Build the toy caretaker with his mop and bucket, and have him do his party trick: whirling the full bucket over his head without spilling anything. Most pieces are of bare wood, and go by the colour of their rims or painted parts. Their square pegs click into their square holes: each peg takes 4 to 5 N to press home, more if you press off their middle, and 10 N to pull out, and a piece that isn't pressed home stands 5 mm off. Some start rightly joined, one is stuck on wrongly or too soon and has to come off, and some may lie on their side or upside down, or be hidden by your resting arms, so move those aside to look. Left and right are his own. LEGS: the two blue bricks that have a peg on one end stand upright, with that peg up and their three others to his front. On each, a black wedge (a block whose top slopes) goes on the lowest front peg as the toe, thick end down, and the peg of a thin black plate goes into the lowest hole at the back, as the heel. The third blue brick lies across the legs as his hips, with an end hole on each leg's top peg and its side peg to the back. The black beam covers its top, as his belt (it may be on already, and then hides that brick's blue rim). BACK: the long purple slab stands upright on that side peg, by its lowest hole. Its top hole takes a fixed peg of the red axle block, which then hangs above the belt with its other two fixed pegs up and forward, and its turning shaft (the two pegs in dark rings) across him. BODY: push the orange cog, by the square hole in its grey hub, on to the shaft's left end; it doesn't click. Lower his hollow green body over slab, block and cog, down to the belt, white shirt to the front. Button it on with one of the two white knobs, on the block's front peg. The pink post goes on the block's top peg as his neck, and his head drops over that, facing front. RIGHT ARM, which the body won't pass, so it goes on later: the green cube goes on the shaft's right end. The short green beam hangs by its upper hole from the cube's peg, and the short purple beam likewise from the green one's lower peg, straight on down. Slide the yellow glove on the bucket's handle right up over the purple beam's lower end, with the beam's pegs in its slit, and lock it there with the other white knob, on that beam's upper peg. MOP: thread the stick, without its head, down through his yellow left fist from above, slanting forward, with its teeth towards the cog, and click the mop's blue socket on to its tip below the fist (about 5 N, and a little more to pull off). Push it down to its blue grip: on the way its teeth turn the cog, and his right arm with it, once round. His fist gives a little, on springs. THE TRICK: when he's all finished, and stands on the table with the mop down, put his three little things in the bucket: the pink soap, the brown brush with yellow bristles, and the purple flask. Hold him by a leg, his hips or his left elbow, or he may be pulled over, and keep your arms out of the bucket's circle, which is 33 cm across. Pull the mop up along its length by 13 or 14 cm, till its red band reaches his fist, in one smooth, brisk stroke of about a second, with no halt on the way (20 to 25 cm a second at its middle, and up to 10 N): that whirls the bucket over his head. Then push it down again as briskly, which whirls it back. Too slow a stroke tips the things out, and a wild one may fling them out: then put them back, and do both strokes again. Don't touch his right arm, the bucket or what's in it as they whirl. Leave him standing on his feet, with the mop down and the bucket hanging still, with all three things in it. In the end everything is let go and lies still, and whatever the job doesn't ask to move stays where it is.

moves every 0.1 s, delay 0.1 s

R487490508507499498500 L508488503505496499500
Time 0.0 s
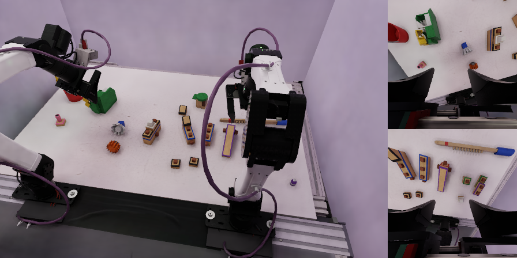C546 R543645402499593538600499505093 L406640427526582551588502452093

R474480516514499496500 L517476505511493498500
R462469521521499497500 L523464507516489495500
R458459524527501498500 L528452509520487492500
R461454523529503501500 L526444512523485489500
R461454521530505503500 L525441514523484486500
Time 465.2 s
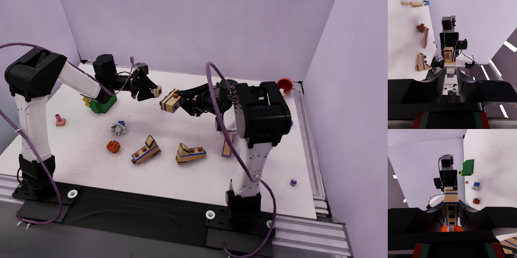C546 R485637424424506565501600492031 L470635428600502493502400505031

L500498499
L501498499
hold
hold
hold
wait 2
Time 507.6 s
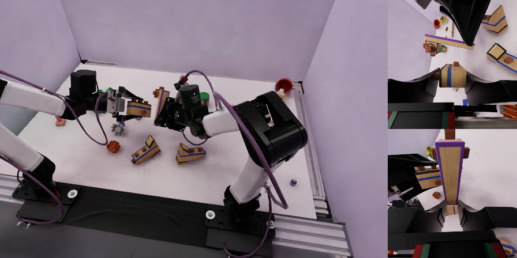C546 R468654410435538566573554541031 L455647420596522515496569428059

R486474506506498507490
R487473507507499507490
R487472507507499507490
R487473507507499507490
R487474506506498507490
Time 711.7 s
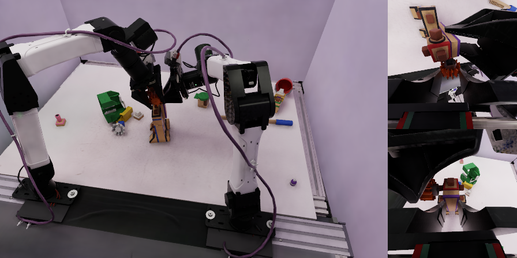C546 R470636419404527494492495600031 L470632405538591514592461503044

R498501500500500500490 L490513489496498511490
R498501502 L491512489496497510490
R498501503 L491512491496497510490
R498501503 L491512491496498510490
R498501503 L490512491496498509490
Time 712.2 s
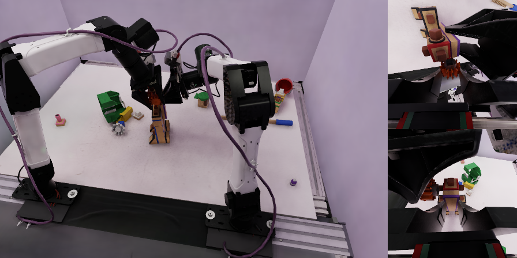C546 R470636418404527493492497600031 L470631405537592513593463504044

R498501504 L490513491497498509490
R498502504 L490513491497498508490
R498502504 L490513492497498508490
R498501504 L490513492497498508490
R499502504 L490513492497498508490
R498502504 L490513491497499508490
R498502504 L488516491497499508490
R498501504 L486518492497498508490
R499501504 L485520492497498508490
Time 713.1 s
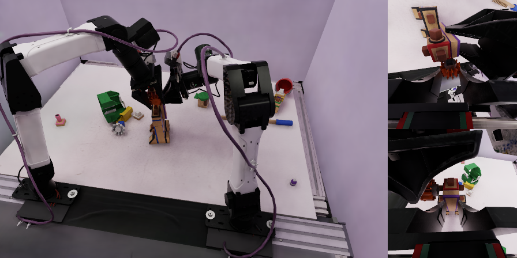C546 R470636418404527493492497600031 L470631405536592513593463504044

R499502504 L483521492497499509490
R499502504 L482523491496499509490
R499501504 L480525491495499510490
R499502504 L481525490495499510490
R499501504 L481525489494499511490
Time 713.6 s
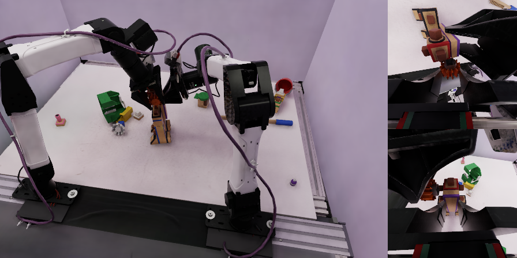C546 R469636418404527493492497600031 L470632405539591516592460503044

R499501504 L481525489494499512490
R499502504 L481525489494499512490
R499502504 L481525489493499512490
R499502504 L481525489493499512490
R499502504 L481525489493499512490
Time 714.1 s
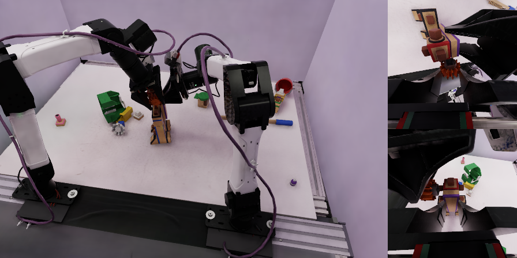C546 R469636418404527493492497600031 L470632405539591516591460503044

R499502504 L481524489493499512490
R499502504 L481524489493499512490
R499501504 L481524489493499512490
R499502504 L481524489493499512490
R499502504 L481524489493499512490
R500502504 L481524489493499512490
R500502504 L481524489493499512490
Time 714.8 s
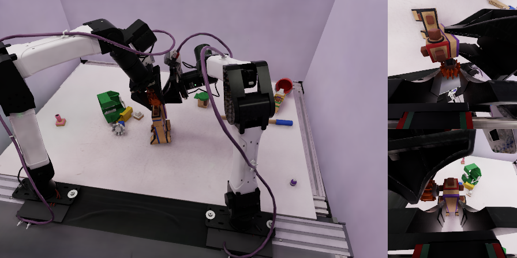C546 R469636418404526493491497600031 L470632405539591516592460503044

R501502504 L481523490494499512490
R503504504 L482521491494499512490
R504513503500503495490 L496506501500499503490
R505518502498504493490 L504498506504499498490
R505518503498504493490 L505498506504499498490
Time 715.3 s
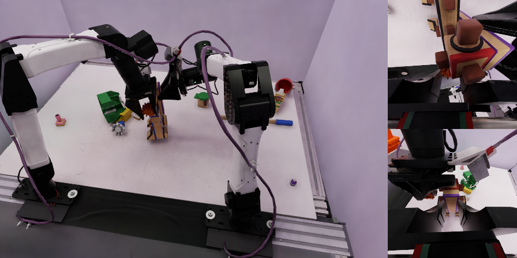C546 R468631419403521491489493599031 L464639400527596507596473506044

R505518502498504493490 L505498506504499498490
R505518502498504493490 L504498506504499498490
R505518503498504493490 L504498506504499498490
R505518502498504493490 L504498506503499498490
R505518502498504493490 L504498506503499498490
R505518502498504493490 L506496506505499494490
R505518502498504493490 L508495507507499490490
R505518503498504493490 L508495507507499490490
R504518502498504493490 L507495506506499492490
R504517502499504494490 L508494507504499494490
R504517502499504494490 L509493508505499494490
R504517502499504494490 L509493508505499494490
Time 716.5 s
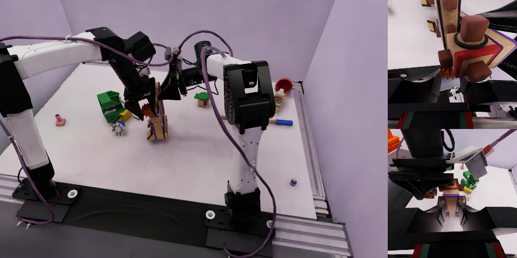C546 R468632419403521491490493599031 L463639400529595509595470506044

R504517502498504494490 L509493508505499494490
R504517502498504494490 L509493508505499493490
R504517502498504494490 L509493508504499493490
R504517502498504494490 L509493507504499494490
R504517502498503494490 L508493507504499494490
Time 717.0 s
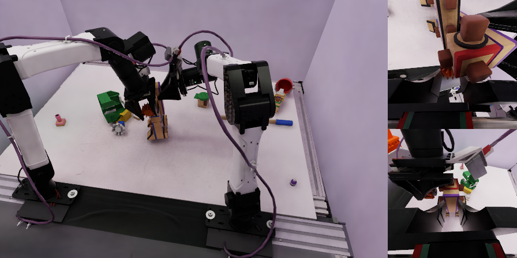C546 R468632419403521491490493599031 L464639400530595510595469506044

R504517502499503494490 L508493507504499494490
R504517502499503494490 L508493507504499494490
R504517501498503494490 L508493507504499495490
R504517501498503494490 L508493507504499495490
R504517501498503494490 L508493507504499495490
R504517501498503494490 L508493507504499495490
R504517501498503494490 L508493507504499494490
R504517501498503494490 L508492506504499494490
R504517501498503494490 L508492507504499494490
R503515501498503495490 L508491507504499494490
R502513501498502496490 L509490508505499494490
R502511501498502496490 L509490508505499494490
